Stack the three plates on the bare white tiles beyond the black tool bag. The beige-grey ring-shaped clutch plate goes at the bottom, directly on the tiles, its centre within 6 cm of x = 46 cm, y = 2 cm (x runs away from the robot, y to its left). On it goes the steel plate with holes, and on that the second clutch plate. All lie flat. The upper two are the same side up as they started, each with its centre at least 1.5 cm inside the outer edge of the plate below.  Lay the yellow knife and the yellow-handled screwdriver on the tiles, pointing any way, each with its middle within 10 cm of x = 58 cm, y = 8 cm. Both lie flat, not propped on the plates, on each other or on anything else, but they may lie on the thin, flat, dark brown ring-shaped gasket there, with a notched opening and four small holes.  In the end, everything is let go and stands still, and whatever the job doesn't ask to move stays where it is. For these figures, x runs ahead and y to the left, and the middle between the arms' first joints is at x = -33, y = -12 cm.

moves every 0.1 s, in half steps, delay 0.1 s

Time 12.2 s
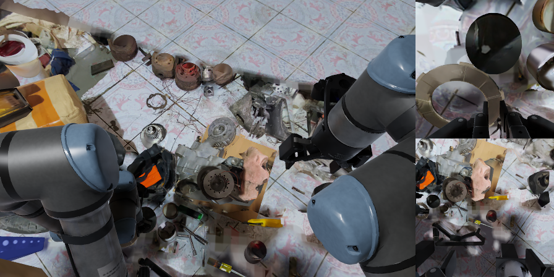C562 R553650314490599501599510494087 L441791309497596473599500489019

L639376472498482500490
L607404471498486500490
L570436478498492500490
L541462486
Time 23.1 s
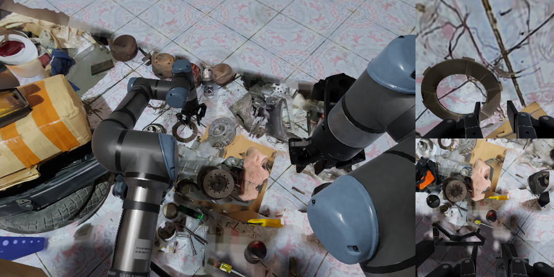C562 R553650314490599501599510494035 L487810430513596474590500544038

L500496502
hold
hold
hold
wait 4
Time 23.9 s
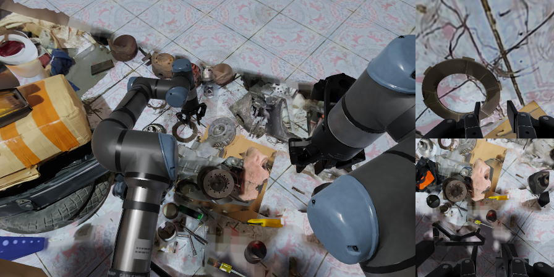C562 R553650314490599501599510494035 L487809431513596474590500544038

hold
L490486503
L461444515504500500500
L419382527508502501500
L368308536514502503500
L383330530512502503500
L347280522516502503500
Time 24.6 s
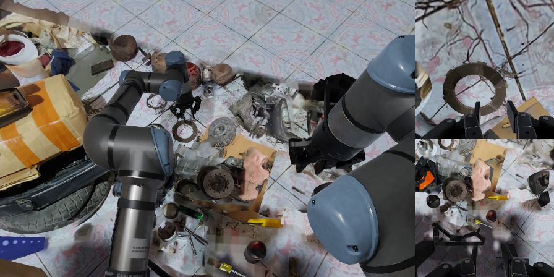C562 R553650314490599501599510494035 L479797434512597477590499544038

L382332512512500503500
L346284498516500505500
L378332493512500505500
L342282474515502507500
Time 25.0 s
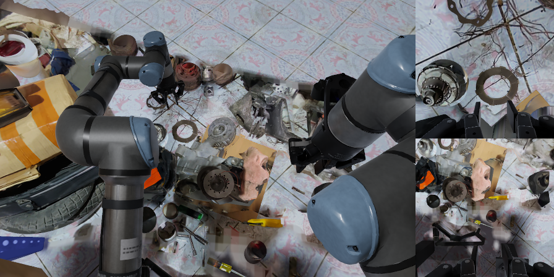C562 R553650314490599501599510494035 L463774436511598483590498544038

L376332475512502505500
L344290450515502507500
L379340457512502505500
L356308431513500509500
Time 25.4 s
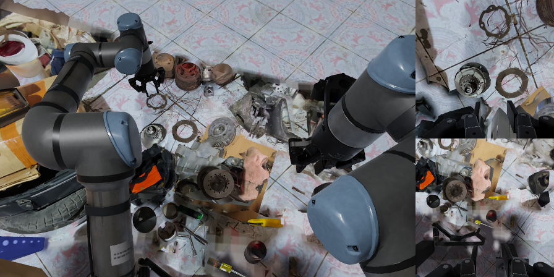C562 R553650314490599501599510494035 L446750434508599489590498543038

L344294408515500511500
L375334418511500509500
L374336406511500509500
L392360406511500509500
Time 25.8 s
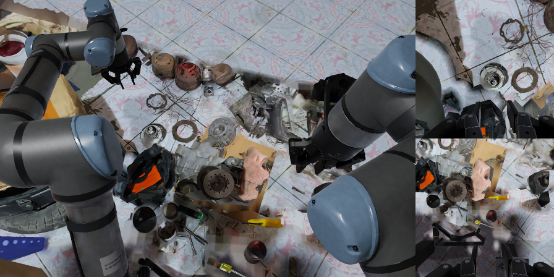C562 R553650314490599501599510494035 L429728425504600495590499543038

L413388418507500507500
L439422440506500505500
L463454463
L482476478
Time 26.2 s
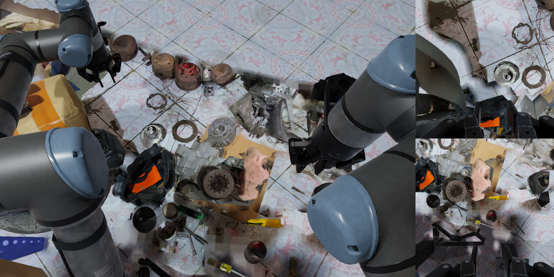C562 R553650314490599501599510494035 L418713416501600498590500543038

L491490489
L497496494
L498500496
hold
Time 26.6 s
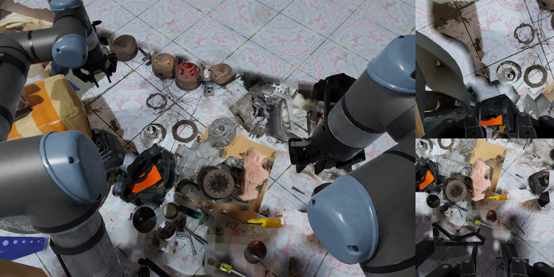C562 R553650314490599501599510494035 L416711414501600499590500543038

hold
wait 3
R493506505
R476526524500496500500
R449558552500492498500
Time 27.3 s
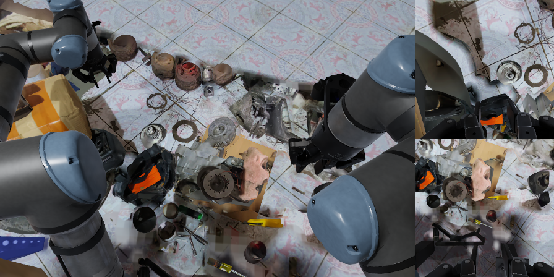C562 R553650314490599501599510494035 L416711413501600499590500543038

R417600579500486496500
R386642602501482494500
R359684612501476492500
R384654588501480494500
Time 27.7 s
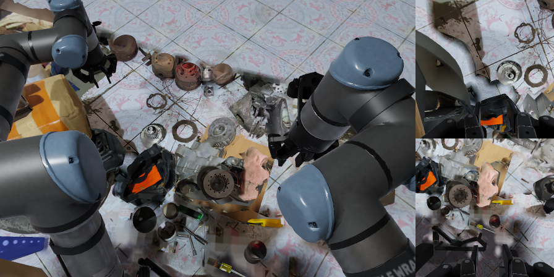C562 R544660322491600500600509499035 L416711414501600499590500543038

R372680581501478494500
R365706570501476492500
R391668552501480494500
R384694542501478494500
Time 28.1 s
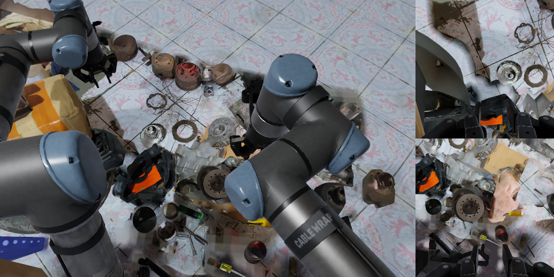C562 R528681333494600500599506508035 L416711414501600499590500543038

R383710528501476492500
R380730515501474492500
R407684506501480494500
R416680494501480494500
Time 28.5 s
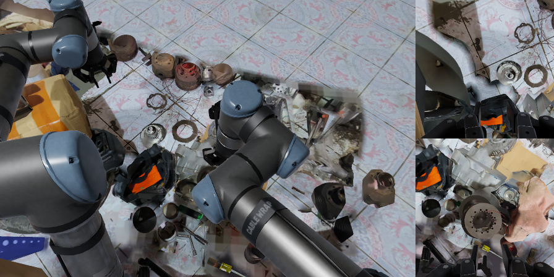C562 R514706337497600500598503518035 L416711414501600499590500543038

R431664486501482494500
R441650483501484494500
R457620482500486496500
R473582488500490496500
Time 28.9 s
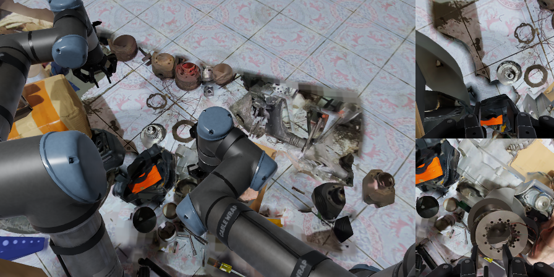C562 R505726336499600500597501525035 L416711414501600499590500543038

R485548491500494498500
R492526495
R496512498
R498506498
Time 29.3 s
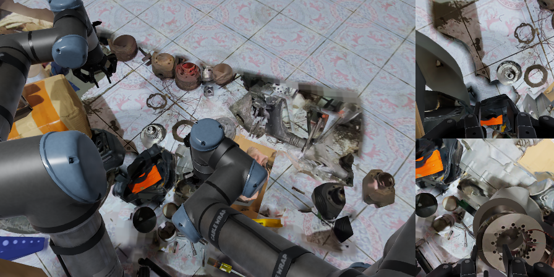C562 R502733335500600500596500528035 L416711414501600499590500543038

hold
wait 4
R502510500
R502532500
R504542500
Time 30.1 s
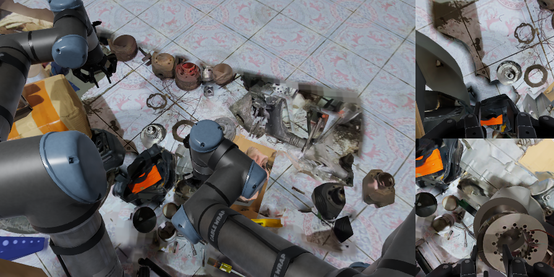C562 R502734335500600500596500528035 L416711414501600499590500543038

R504538502
R502526502
R502516502
R502508502
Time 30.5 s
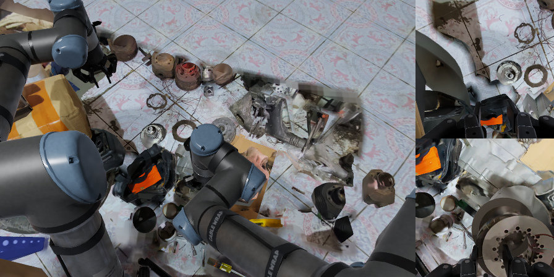C562 R502738335500600500596500528035 L416711414501600499590500543038

hold
hold
hold
R500500500500500500465
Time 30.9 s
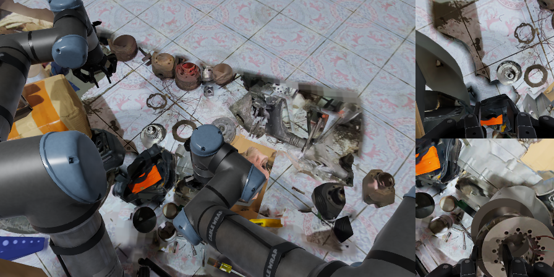C562 R502739335500600500596500528035 L416711414501600499590500543038

R500498500500500500465
R500498500500500500465
hold
R502498498500500500474
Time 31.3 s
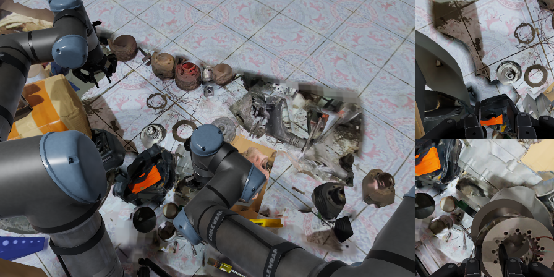C562 R502739335500600500596500528025 L416711414501600499590500543038

R500496498500500500475
R500496498500500500475
R500496500500500500476
hold
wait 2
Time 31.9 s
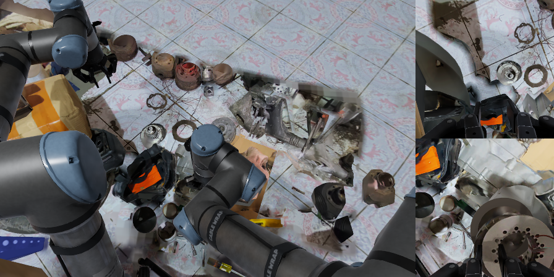C562 R503739335500600500596500528024 L416711414501600499590500543038

hold
R498492500
R498486500
R493488491
R489490485
R484494478
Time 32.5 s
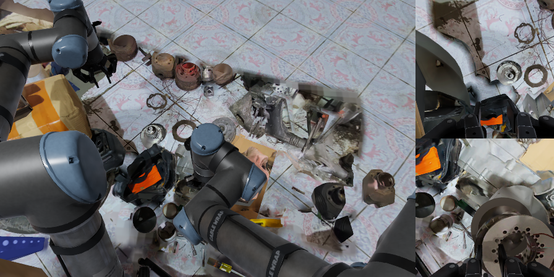C562 R502737335500600500596500528024 L416711414501600499590500543038

R482496474
R484500474
R486500475
R488490479
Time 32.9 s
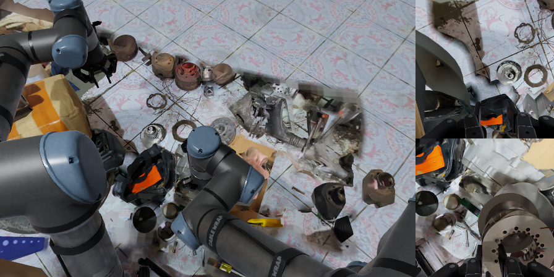C562 R500737332500600500596500528024 L416711414501600499590500543038

R490480479
R490470481
R490462481
R489464485
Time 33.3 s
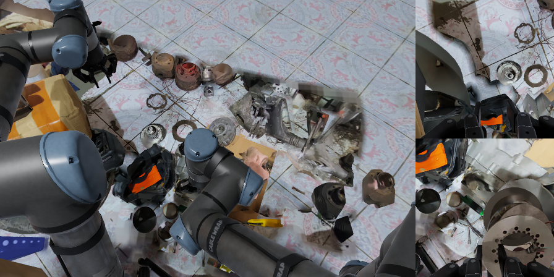C562 R499735330500600500596500528024 L416711414501600499590500543038

R493474489
R495484493
R496492496
R498496498
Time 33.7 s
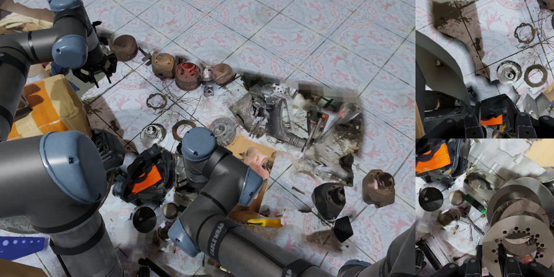C562 R498731329500600500596500528024 L416711414501600499590500543038

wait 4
R496502504
R486502517500502500490
R471502538500506500490
R450506564500508500490
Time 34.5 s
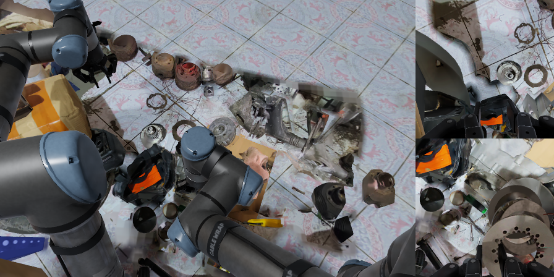C562 R497730329500600500596500528024 L416711414501600499590500543038

R431510592500512500490
R415518619500516500490
R401530646500518500490
R391544667500522500490
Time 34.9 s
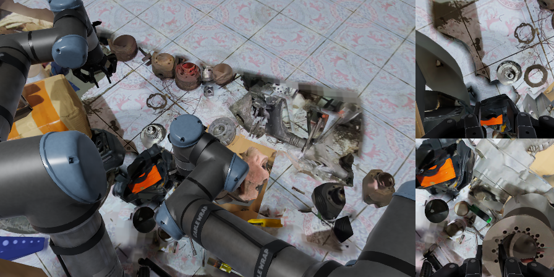C562 R489731339500600500597500524024 L416711414501600499590500543038

R387562687500524500490
R385582703500526500490
R390602715500526500490
R421586668498520498490
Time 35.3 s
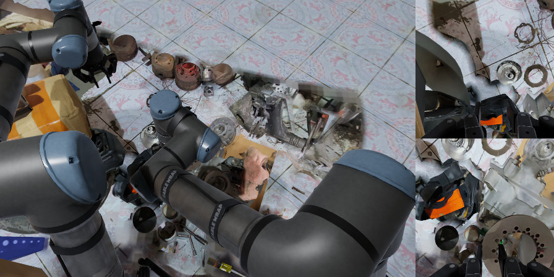C562 R475737360500600500599500515024 L416711414501600499590500543038

R428604670498522498490
R438622673498522498490
R443646686500526500490
R452670695500528500490
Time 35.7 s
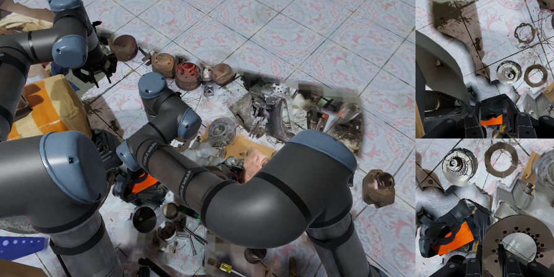C562 R465749382500600500600500506024 L416711414501600499590500543038

R470640650500522500490
R483650645500522500490
R494660636500522500490
R504676635500524500490
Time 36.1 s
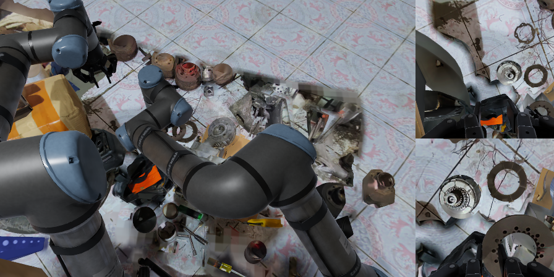C562 R460768404500600500600500494024 L416711414501600499590500543038

R516686630500524500490
R525688619498524500490
R535678602498522500490
R539664584498520500490
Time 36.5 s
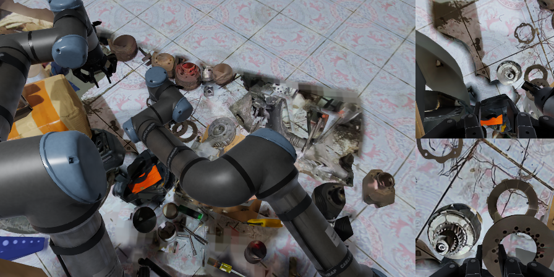C562 R461787418500600500599500486024 L416711414501600499590500543038

R538642564498516500490
R536616547500514500490
R529586531500510498490
R520558518500506498490
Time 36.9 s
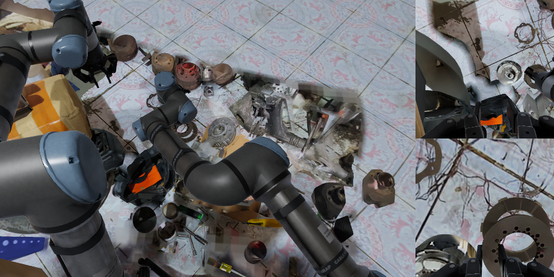C562 R464804427500600500598500479024 L416711414501600499590500543038

R515536509
R512522505
R508514503
R506510501
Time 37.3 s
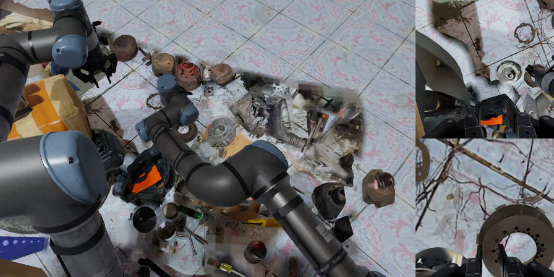C562 R466808428500600500597500477024 L416711414501600499590500543038

R506508501
R506506501
R504504500
hold
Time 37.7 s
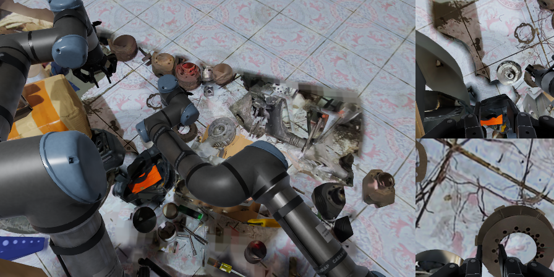C562 R466809428500600500597500477024 L416711414501600499590500543038

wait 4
R500506500
R500512500
R500516500
R500520500
R500520500
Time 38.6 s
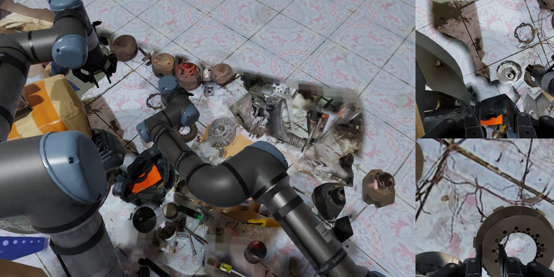C562 R467811428501600500597499477024 L416711414501600499590500543038

R500518500
R500514500500500502514
R500508502500500502511
R500506502500500502511
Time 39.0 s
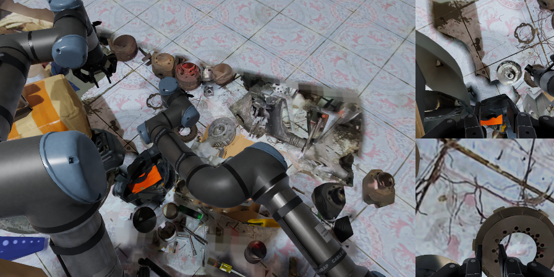C562 R467813428501600500597499477024 L416711414501600499590500543038

R500502502500500500511
R500502500500500500511
hold
hold
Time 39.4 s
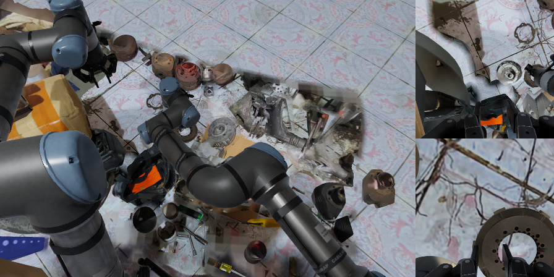C562 R467813429500600500597500477035 L416711414501600499590500543038

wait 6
R498486502
R498474502
R498462502
R498464502
R498470502
R498480502
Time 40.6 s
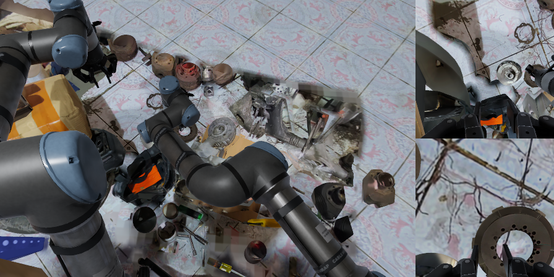C562 R467811428500600500597499477035 L416711414501600499590500543038

R498488502
R498490502
R498492502
R498494502
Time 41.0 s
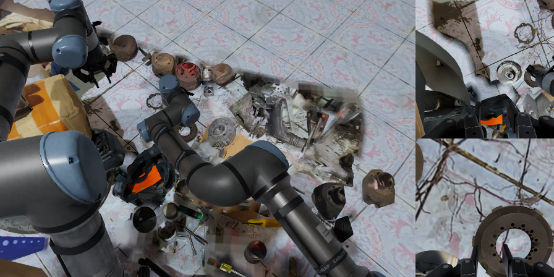C562 R467810428500600500597499477035 L416711414501600499590500543038

R498496502
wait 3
R498496498
R495482493
R489462485500496500500
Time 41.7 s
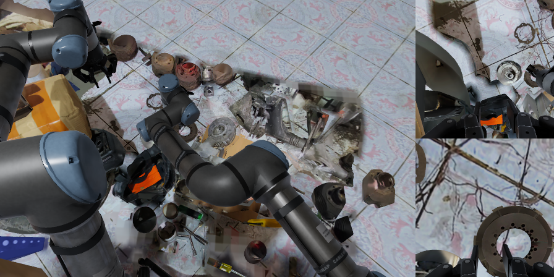C562 R467809429500600500597500477035 L416711414501600499590500543038

R484436472500494500500
R480408458500490500500
R477382442500486500500
R479360424500484500500
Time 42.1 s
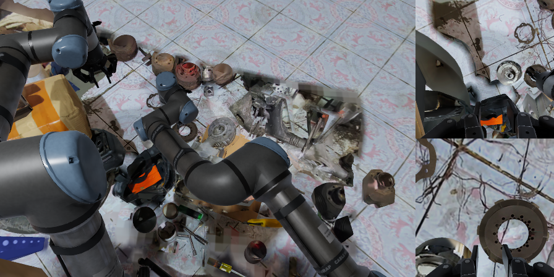C562 R465800425500600500598500479035 L416711414501600499590500543038

R485340404500482500500
R492328383500480500500
R504318362500478500500
R520314341500476500500
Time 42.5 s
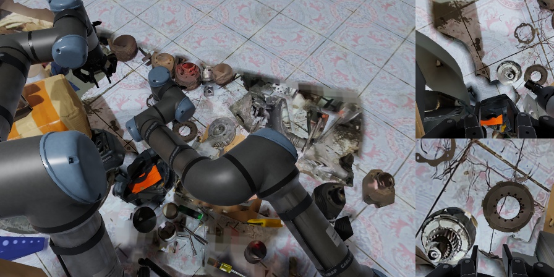C562 R463780414500600500599500487035 L416711414501600499590500543038

R536316323500474500500
R535362359500480500500
R548370348500480500500
R561378335500480500500
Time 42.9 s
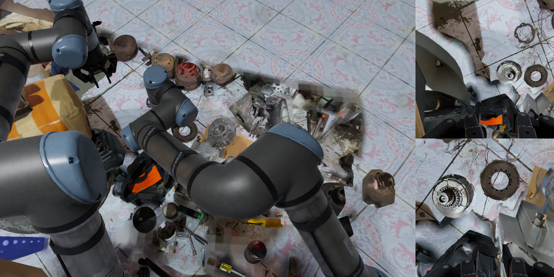C562 R466760395500600500600500497035 L416711414501600499590500543038

R579378314500478500500
R594382298500478500500
R607394291500476500500
R617412292500478500500
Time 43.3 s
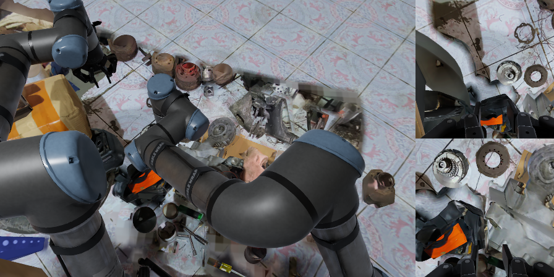C562 R473746376500600500600500504035 L416711414501600499590500543038

R620430300500478500500
R619448316500480500500
R611464335500482500500
R599476358500484500500
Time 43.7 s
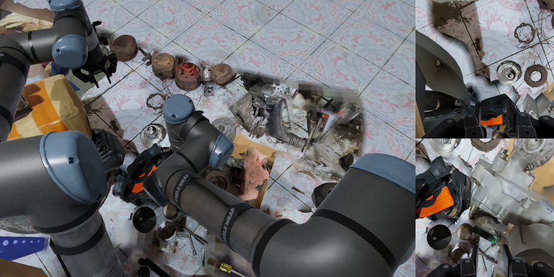C562 R489736350500600500599500514035 L416711414501600499590500543038

R582486387500488500500
R562494417500492500500
R541498447
R525500468
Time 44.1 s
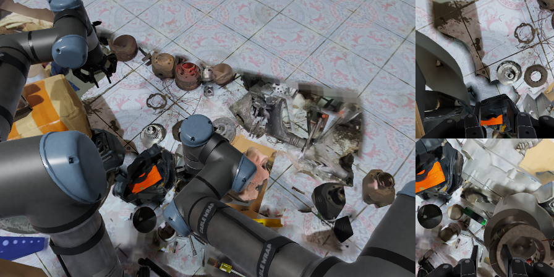C562 R497734338500600500598500519035 L416711414501600499590500543038

R514502483
R507502491
R505502494
R502504496
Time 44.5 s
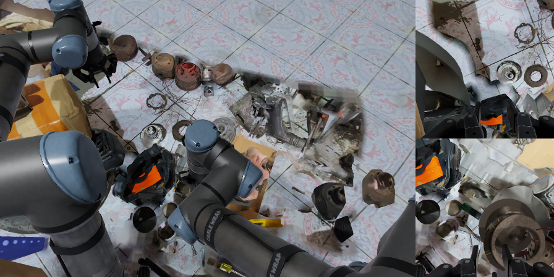C562 R499734335500600500598500519035 L416711414501600499590500543038

hold
hold
hold
hold
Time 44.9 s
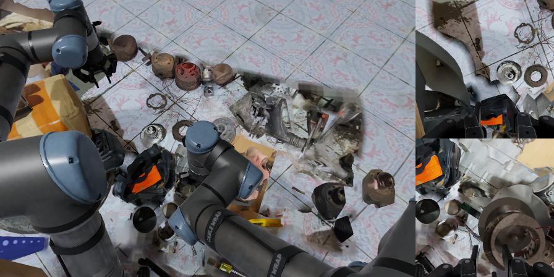C562 R499734335500600500598500519035 L416711414501600499590500543038

hold
R500514502
R498538502
R498552500
R498546500
R500534500
R500520500
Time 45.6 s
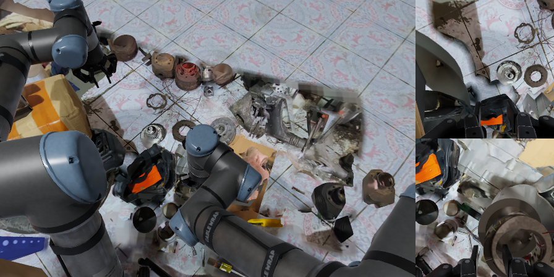C562 R499739335500600500598500520035 L416711414501600499590500543038

R500510500
R500504500
hold
hold
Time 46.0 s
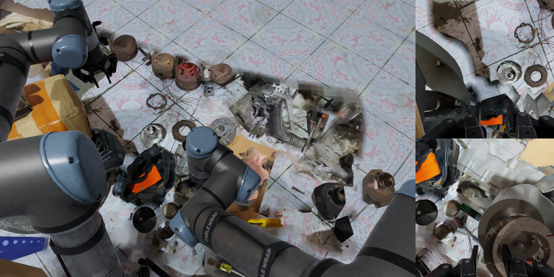C562 R499740335500600500598500520035 L416711414501600499590500543038

R500500500498500500465
R500500500498500500465
R500500500498500500465
hold
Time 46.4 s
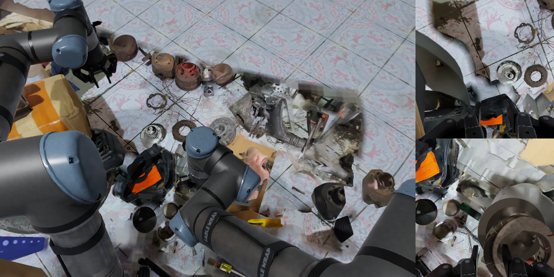C562 R499741335500600500598500520030 L416711414501600499590500543038

R500498502500500500475
R500498502500500500480
R500500500502500500480
R500500500502500500480
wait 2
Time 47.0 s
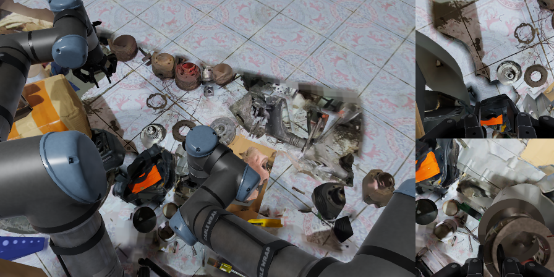C562 R499741335500600500598500519020 L416711414501600499590500543038

hold
hold
R500492500
R500486500
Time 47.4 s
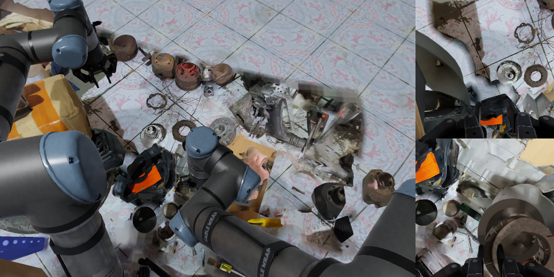C562 R499741335500600500598500519020 L416711414501600499590500543038

R492484495
R487486493
R481490490
R479492490
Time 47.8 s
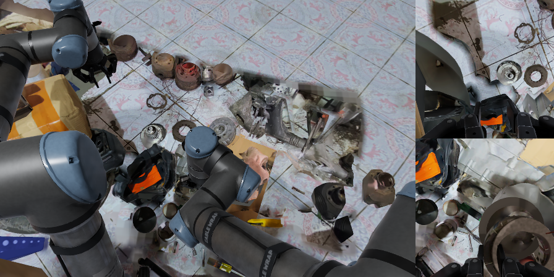C562 R499739334500600500598500520020 L416711414501600499590500543038

R483494490
R483484492
R483474492
R483466492
